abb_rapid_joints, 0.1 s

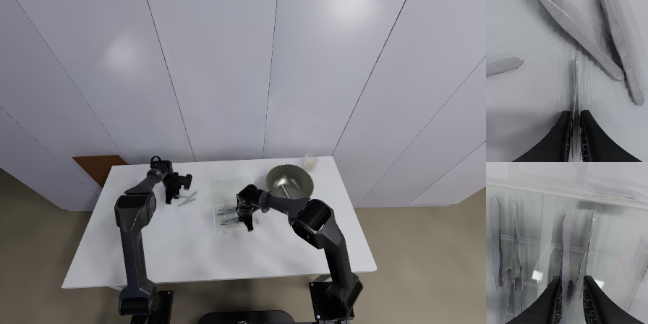R joints 43 121 -81 0 48 116, 306 -9 37, 6 11 -99, -96 -28 -9, 16. L joints 0 134 -98 -1 61 94, 443 303 14, -2 1 -100, -100 6 2, 7. Camera -85 -7 913, 62 -1 -78, -4 -100 -1
T_ROB_R: MoveAbsJ [43.2,120.6,-81.3,0.2,48.0,116.0], vmax, fine, tool0;
T_ROB_R: g_MoveTo 16.2;
T_ROB_L: MoveAbsJ [0.1,133.5,-98.5,-1.0,61.4,93.8], vmax, fine, tool0;
T_ROB_L: g_MoveTo 6.5;

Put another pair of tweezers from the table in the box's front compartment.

T_ROB_R: MoveAbsJ [43.0,117.0,-82.5,0.3,52.7,113.2], vmax, fine, tool0;
T_ROB_R: g_MoveTo 15.8;
T_ROB_L: MoveAbsJ [-0.5,130.3,-98.4,-1.0,64.1,92.3], vmax, fine, tool0;
T_ROB_L: g_MoveTo 0.0;
